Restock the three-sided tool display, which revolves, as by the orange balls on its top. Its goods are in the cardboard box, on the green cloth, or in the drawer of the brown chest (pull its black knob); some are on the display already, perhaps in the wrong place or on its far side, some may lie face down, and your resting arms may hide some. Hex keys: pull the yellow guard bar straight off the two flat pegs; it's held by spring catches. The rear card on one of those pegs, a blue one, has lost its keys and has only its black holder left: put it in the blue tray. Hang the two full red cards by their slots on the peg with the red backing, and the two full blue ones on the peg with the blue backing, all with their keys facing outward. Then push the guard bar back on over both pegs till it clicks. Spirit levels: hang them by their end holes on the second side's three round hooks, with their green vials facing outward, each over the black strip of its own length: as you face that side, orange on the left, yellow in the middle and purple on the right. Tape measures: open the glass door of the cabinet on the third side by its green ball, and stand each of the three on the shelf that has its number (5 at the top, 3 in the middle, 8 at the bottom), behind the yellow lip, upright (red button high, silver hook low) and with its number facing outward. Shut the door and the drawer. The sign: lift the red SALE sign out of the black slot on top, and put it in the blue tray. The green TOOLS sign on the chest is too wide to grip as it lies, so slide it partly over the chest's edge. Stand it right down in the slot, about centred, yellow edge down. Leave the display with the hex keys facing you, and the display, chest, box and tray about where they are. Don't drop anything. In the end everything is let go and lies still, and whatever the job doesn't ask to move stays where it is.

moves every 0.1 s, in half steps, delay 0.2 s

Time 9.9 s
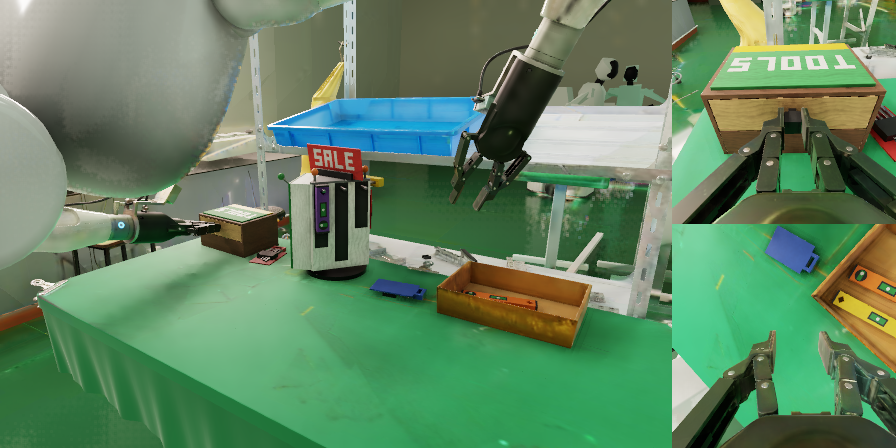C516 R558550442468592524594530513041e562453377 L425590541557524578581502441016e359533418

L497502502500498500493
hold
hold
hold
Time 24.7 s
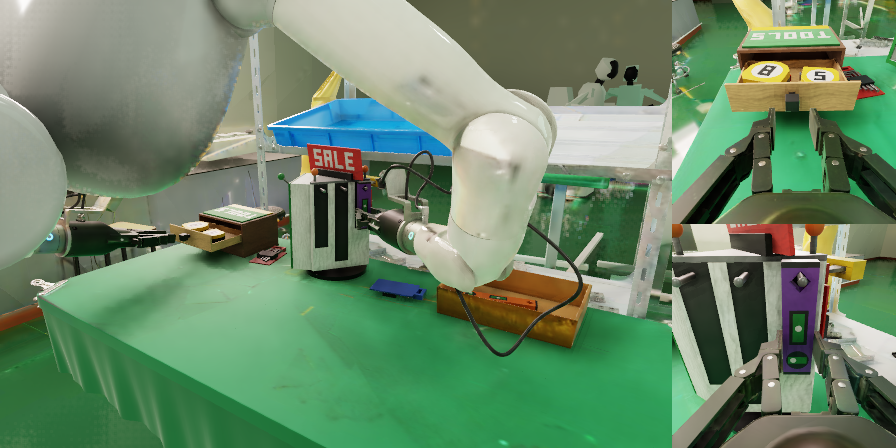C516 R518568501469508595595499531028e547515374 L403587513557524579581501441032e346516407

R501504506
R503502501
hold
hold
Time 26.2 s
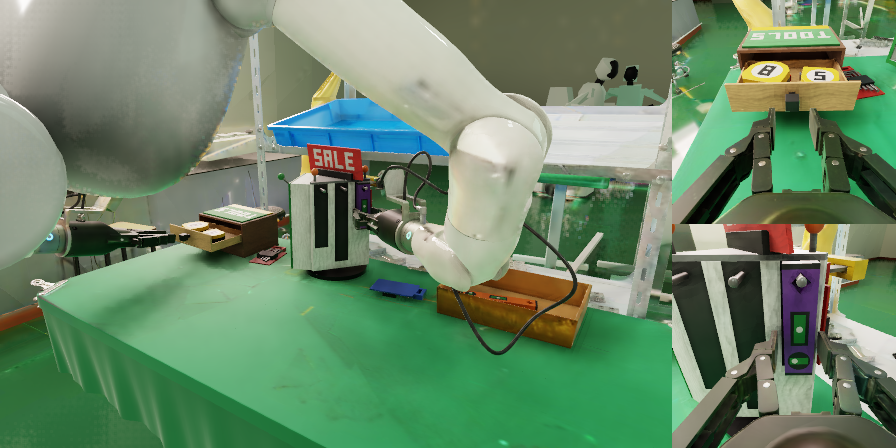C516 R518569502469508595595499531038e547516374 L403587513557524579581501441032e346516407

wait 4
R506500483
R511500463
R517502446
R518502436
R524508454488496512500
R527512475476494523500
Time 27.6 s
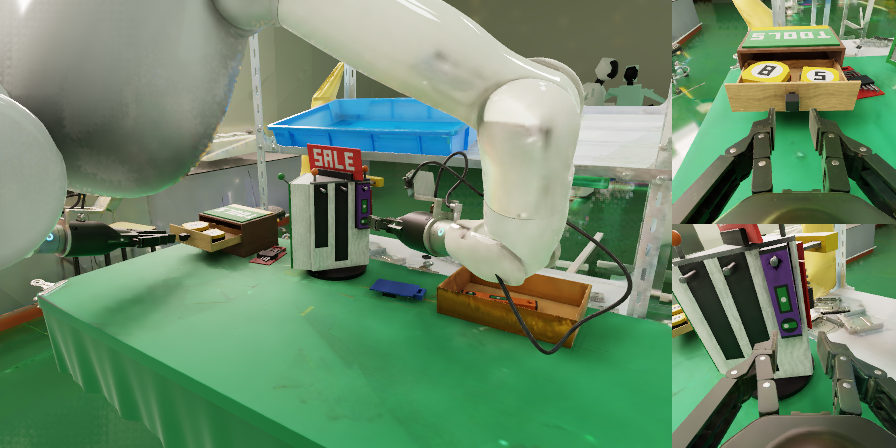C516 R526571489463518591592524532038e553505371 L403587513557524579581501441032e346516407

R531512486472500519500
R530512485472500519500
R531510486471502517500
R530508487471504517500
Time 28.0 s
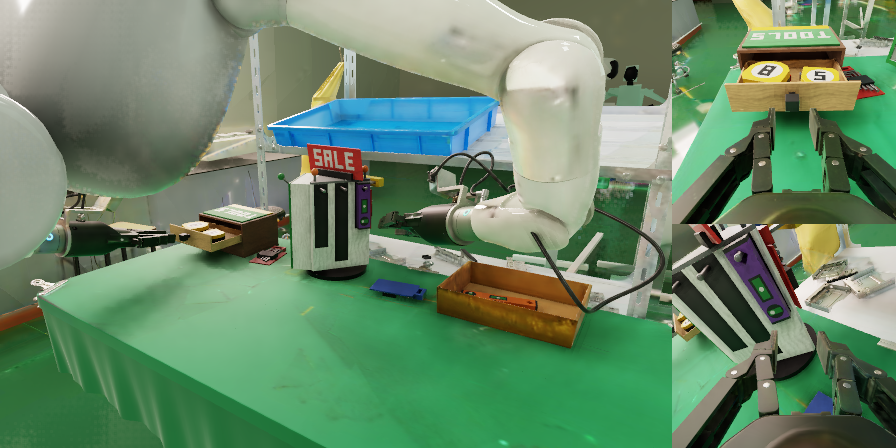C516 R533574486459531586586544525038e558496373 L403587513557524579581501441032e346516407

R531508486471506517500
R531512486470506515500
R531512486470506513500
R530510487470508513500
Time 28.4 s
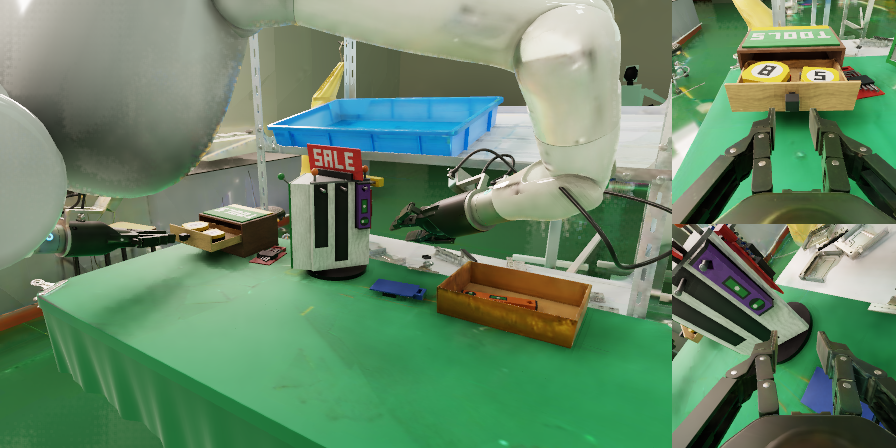C516 R538576483457544579579561509038e561488376 L403587513557524579581501441032e346516407

R530510487470510513500
R531510489470512513500e506472515
R528510488469512511500e505472516
R526510489470512508500
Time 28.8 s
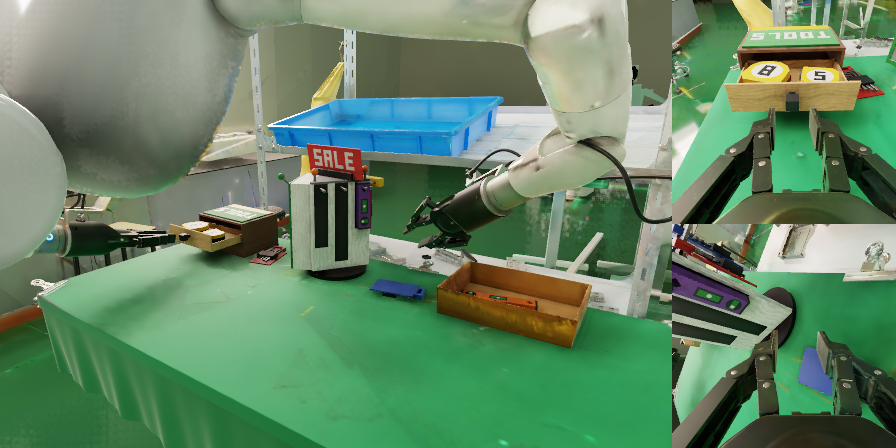C516 R544578480457555572572569490038e563481380 L403587513557524579581501441032e346516407

R527510491472514507500
R526510489472516507500
R526510489472516507500
R526510489472516507500
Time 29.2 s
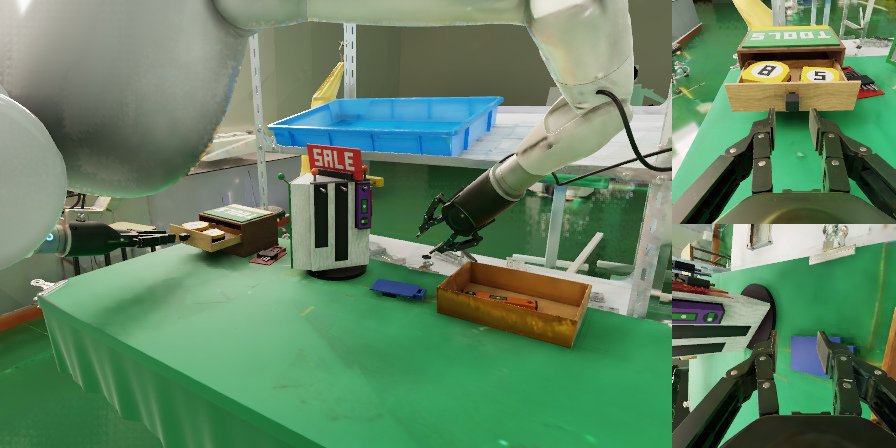C516 R551580477461568562562569463038e564474385 L403587513557524579581501441032e346516407

R526508489472518507500
R523508489473520504500
R523510489473520502500
R526510489473520502500
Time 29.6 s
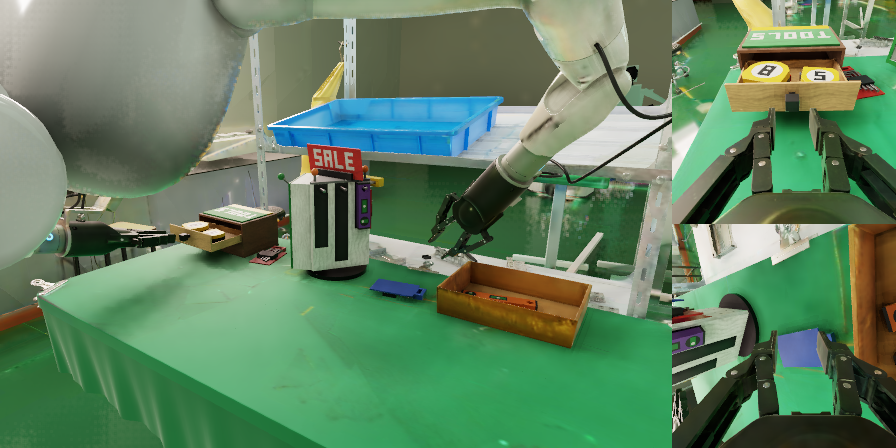C516 R557583474466578552551562440038e564468393 L403587513557524579581501441032e346516407

R526510489473522502500
R525508488475524501500
R525508488477524500500
R528510488476524498500
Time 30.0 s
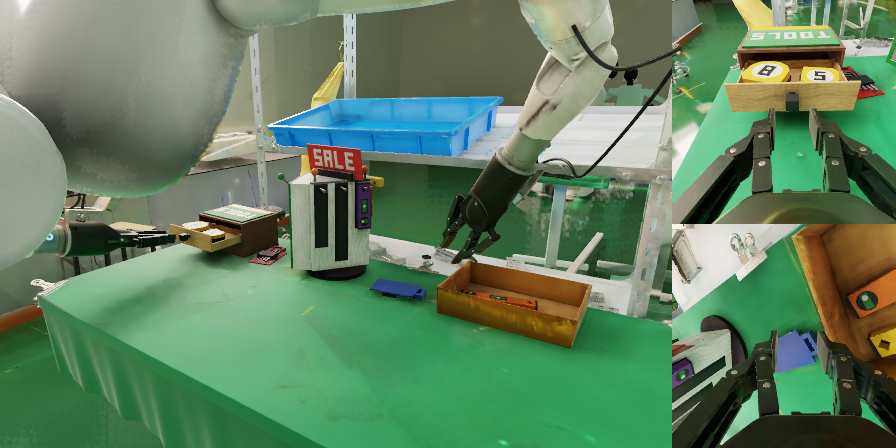C516 R562585471472587541536549421038e562462401 L403587513557524579581501441032e346516407

R529510490477524497500
R526508489477526497500
R527510487478528494500
R526508489480526493500
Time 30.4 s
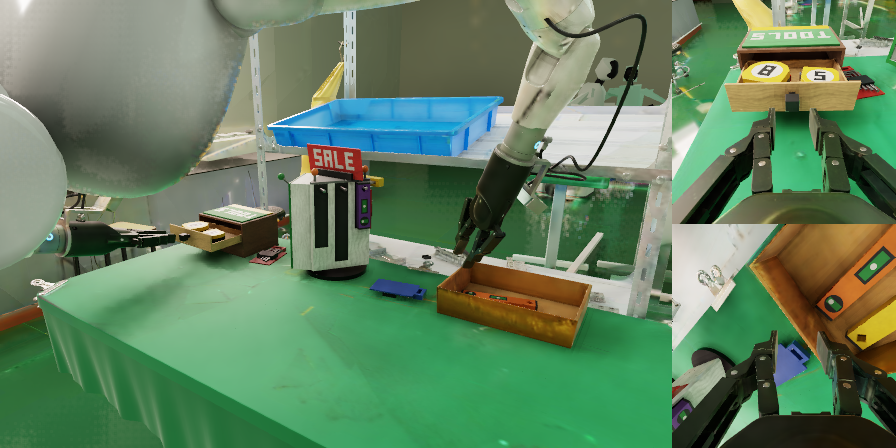C516 R569587469481593530518533408038e559458410 L403587513557524579581501441032e346516407

R528508488480526493500
R528508488482528492500e486500531
R523510489483528491500e488500523
R526510489485526490500
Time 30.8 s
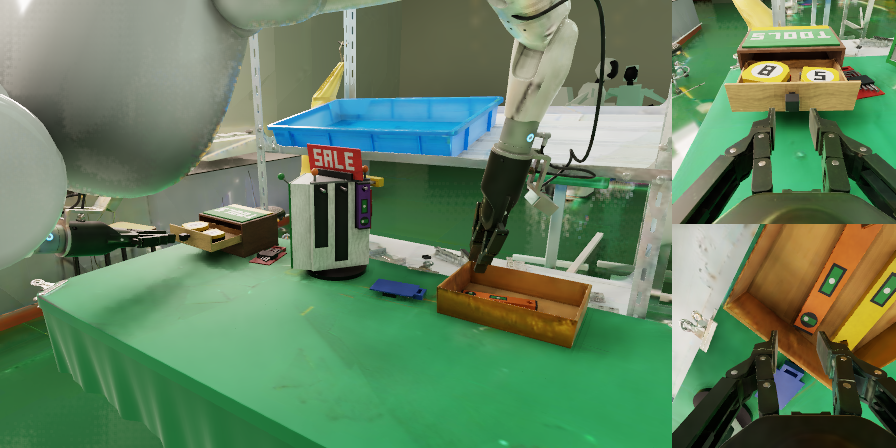C516 R575589466491598519497519402038e555456418 L403587513557524579581501441032e346516407

R523510491485524490500
R522510490488522491500
R516508491491518493500e494506513
R509504495495508496500e502506499
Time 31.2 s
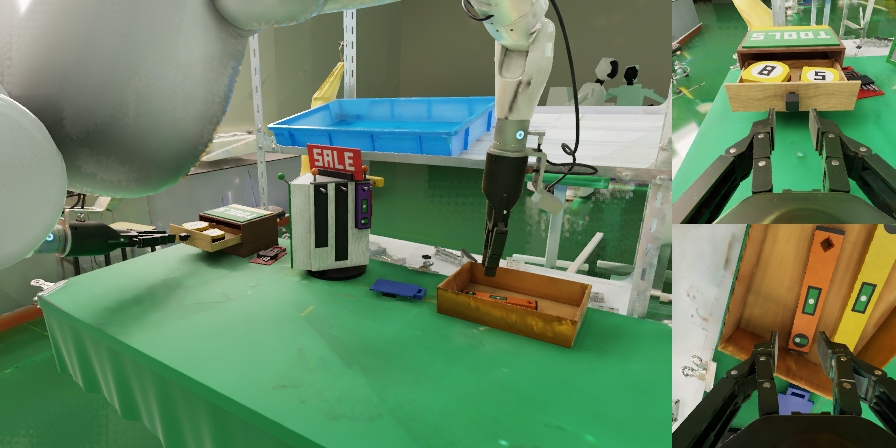C516 R580590464500600510479510403038e552456423 L403587513557524579581501441032e346516407

R504504495495506496500
R508506490494512494500
R510506494494512494500
R513504495496514493500
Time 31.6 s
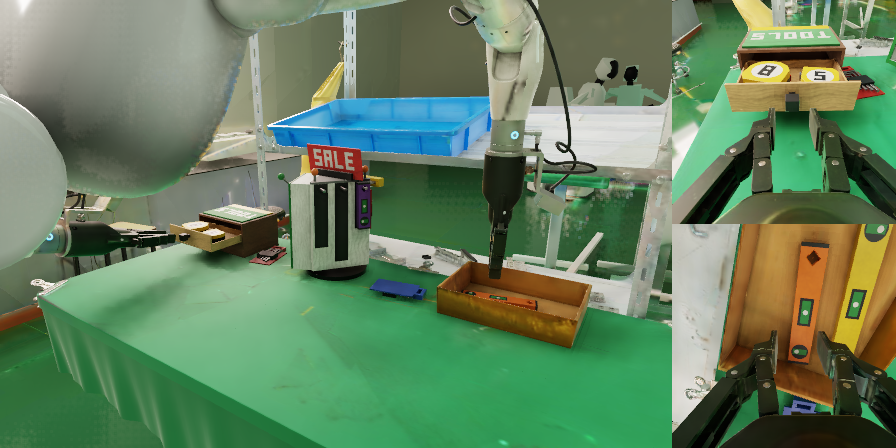C516 R582592462505600506471507405038e551457425 L403587513557524579581501441032e346516407

R509504495495510496500e498506504
Re502506499
hold
R499502494
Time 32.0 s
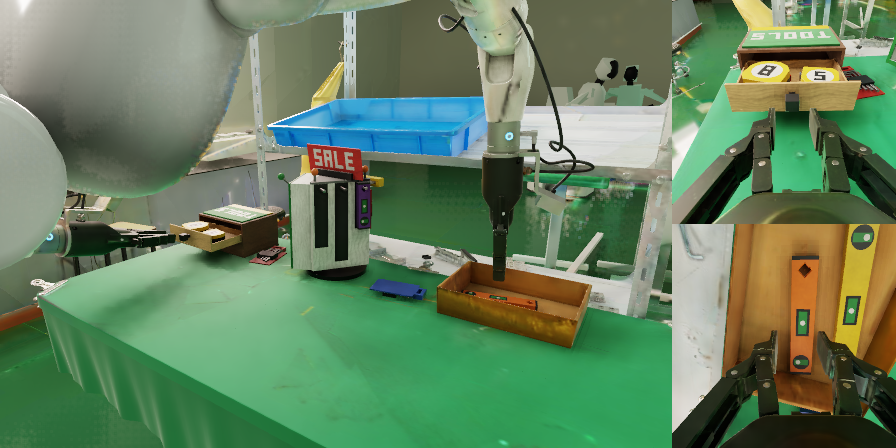C516 R584592463508600503465506407038e550457427 L403587513557524579581501441032e346516407

R500502496
R498502497
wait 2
R500506496
R500512496498502501500
R500514496497502502500
R496514498495500503500
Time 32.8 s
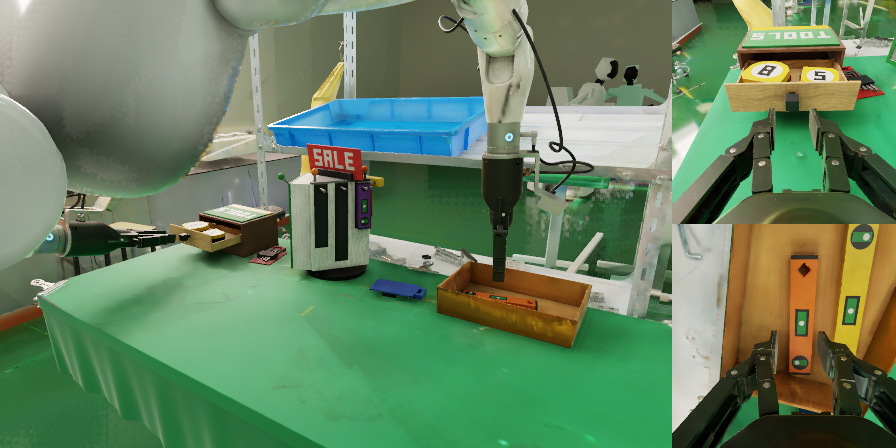C516 R585593461508600502464504407038e550459428 L403587513557524579581501441032e346516407

R493514500
R494512501497502502500
R497512502
R495514503
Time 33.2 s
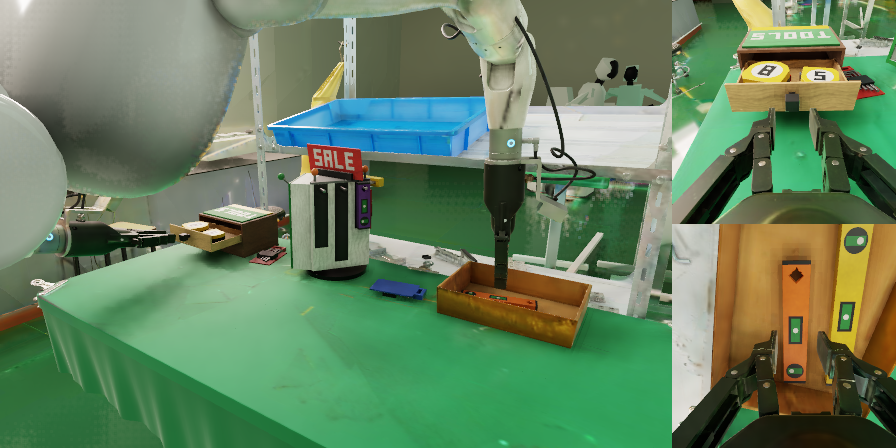C516 R585596460507600498463501407038e549464429 L403587513557524579581501441032e346516407

R494516501
R497514506
R498514508e498524504
R498510508e498520504
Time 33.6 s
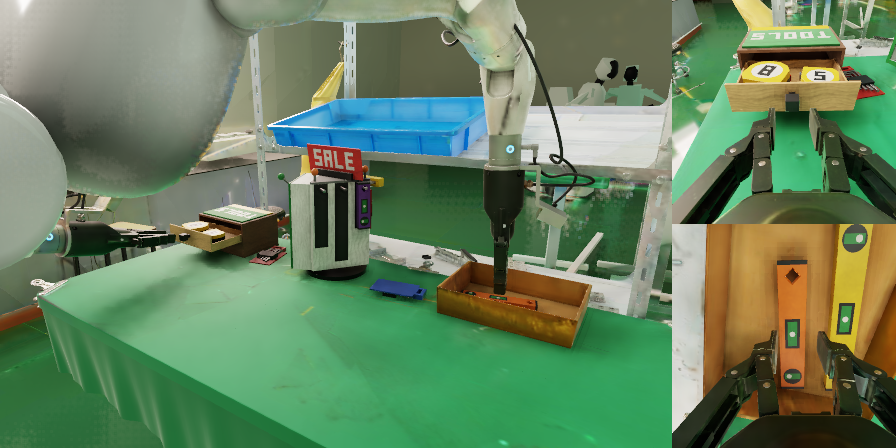C516 R584599459506600498463500407038e549467430 L403587513557524579581501441032e346516407

R498510501
R498514501
R499512503e496520505
R499510505e496520505
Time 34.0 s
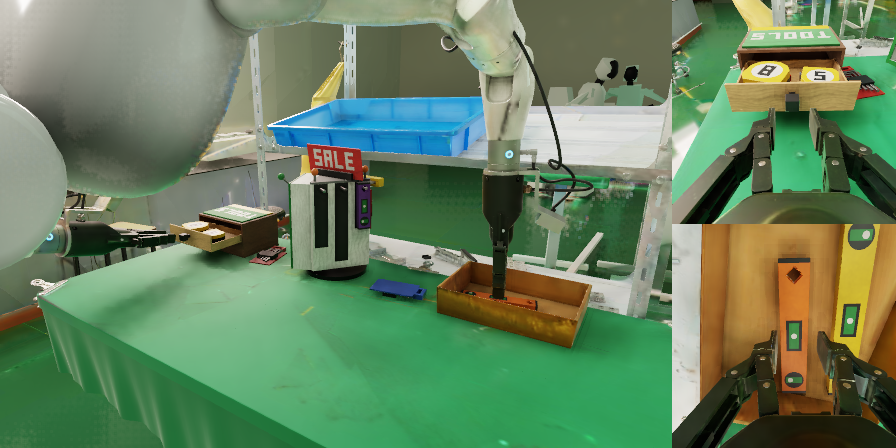C516 R584601459506600498463500407038e549470430 L403587513557524579581501441032e346516407

R498512508e494522506
R497510506e494520506
R496510505
R498512504
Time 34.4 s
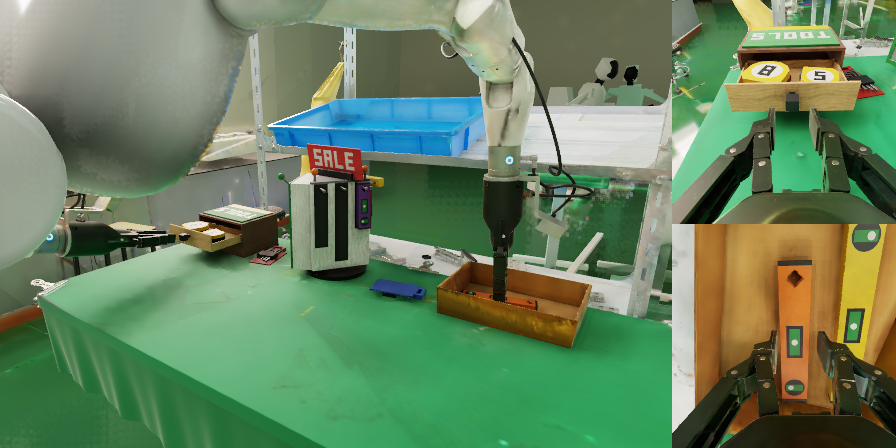C516 R584603460506600498463501407038e549472430 L403587513557524579581501441032e346516407

R498512504e492520507
R497506506e494514506
R498502504
hold
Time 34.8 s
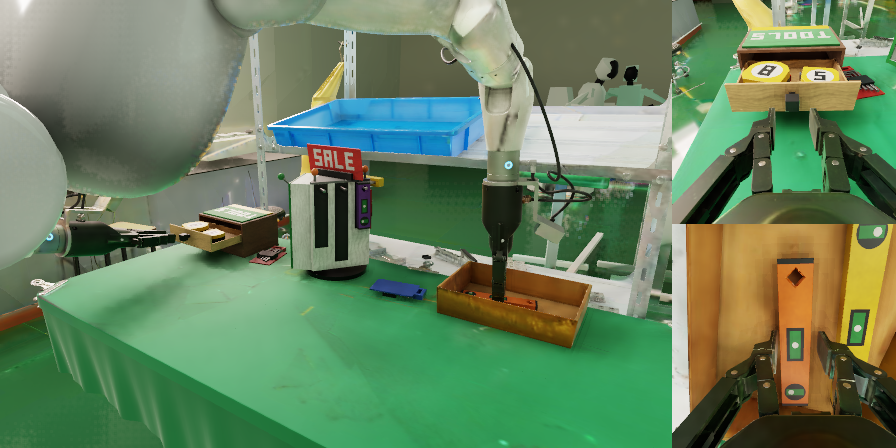C516 R584605460506600498463501407038e549474431 L403587513557524579581501441032e346516407

hold
hold
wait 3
R499498503500500500478
R499498503498500501478
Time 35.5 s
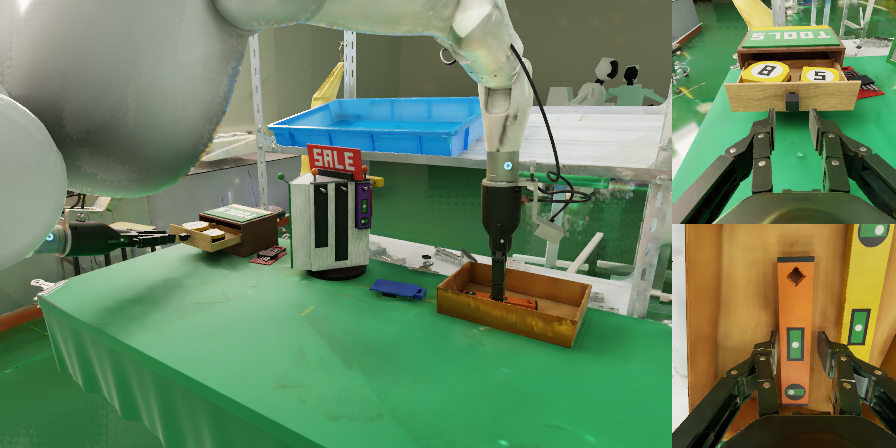C516 R584605460506600498463501407038e548475431 L403587513557524579581501441032e346516407

R500500500498500501486
R495502499500500500489e502498499
R497500499500500500489
R500500500501500502489
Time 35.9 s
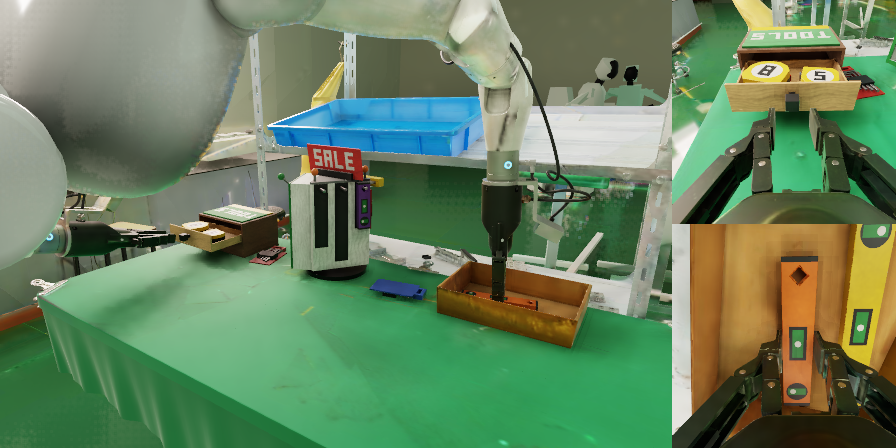C516 R584605460507600498463500407028e548476431 L403587513557524579581501441032e346516407

hold
hold
hold
hold
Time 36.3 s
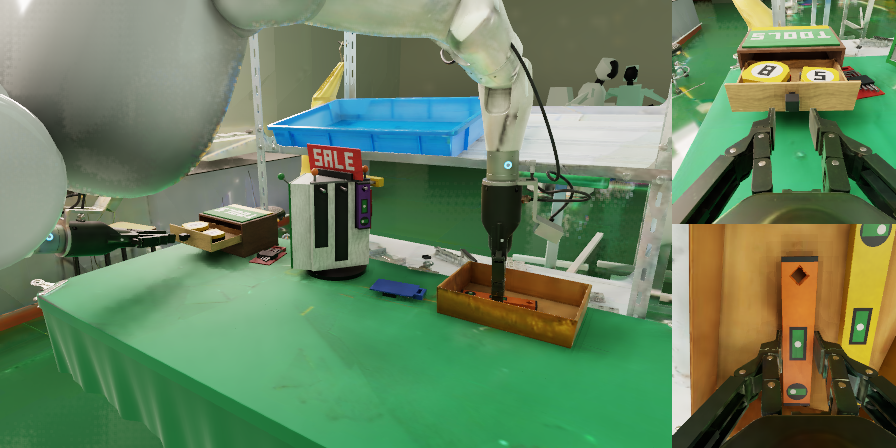C516 R584605460506600498463500407028e548475431 L403587513557524579581501441032e346516407

R500490500
R499480498
R504442500
R512410500
R503418505504492502490
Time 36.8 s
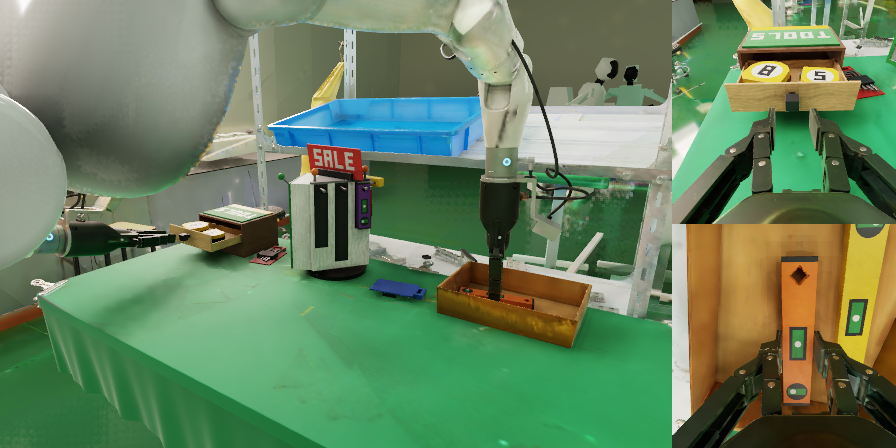C516 R582600460505600498463500407028e549470430 L403587513557524579581501441032e346516407

R489442502504484507490
R475468501508476514490
R468484509514470515490
R469492507515474514490
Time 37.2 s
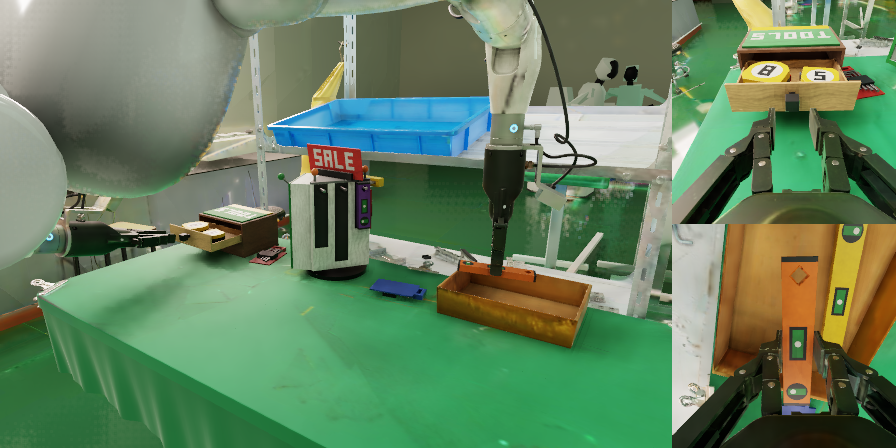C516 R580588461499600502475502403028e552461425 L403587513557524579581501441032e346516407

R469490511518472515490
R469488511518472515490
R466492506517474513490
R467492508520472511490
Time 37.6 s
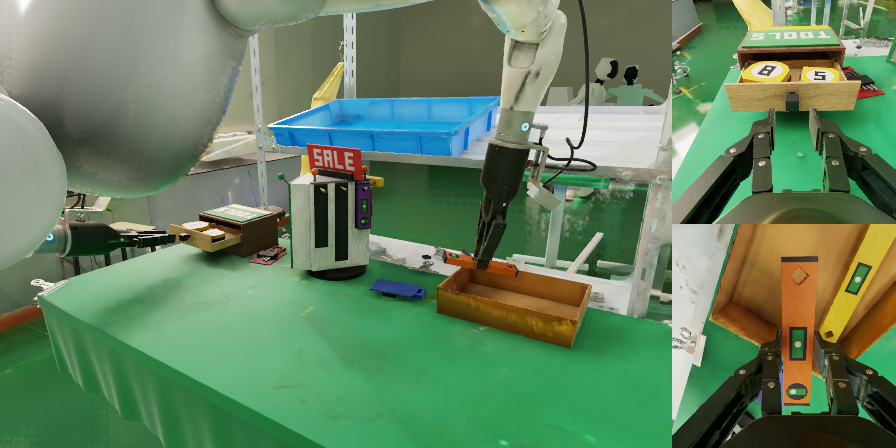C516 R572586463486598513497512401028e556460417 L403587513557524579581501441032e346516407

R467492508522472510490
R469494507522474510490
R467494508522474510490
R467492508524476509490
